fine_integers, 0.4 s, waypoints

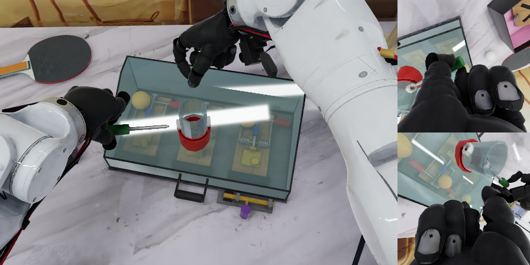R 553 33 176, -61 36 -71, -79 -22 57, 36, tips -60 -107 191, -49 -154 203, -50 -116 104, -25 -109 113, -14 -107 107. L 471 177 138, 5 -25 -97, 99 14 1, 14, tips -15 124 206, -5 135 201, -23 116 122, -2 109 119, 11 106 111. Camera 158 -5 698, 47 4 -88, 2 -100 -4
55274,3302,17626,20535,-18588,-11173,3636,-6025,-10742,19131,-4869,-15389,20321,-4964,-11567,10372,-2533,-10851,11287,-1409,-10652,10746,47104,17701,13759,19265,22125,-2316,1444,-1527,12373,20580,-539,13512,20135,-2329,11619,12162,-241,10941,11923,1115,10612,11132

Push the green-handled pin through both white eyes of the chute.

55211,3219,17656,20536,-18562,-11212,3976,-5867,-10861,19106,-4818,-15310,20289,-4976,-11580,10363,-2543,-10859,11271,-1409,-10652,10745,47343,16107,13959,18969,22426,-2376,0,-1539,12379,20579,-540,13516,20138,-2330,11620,12161,-244,10944,11920,1122,10605,11142
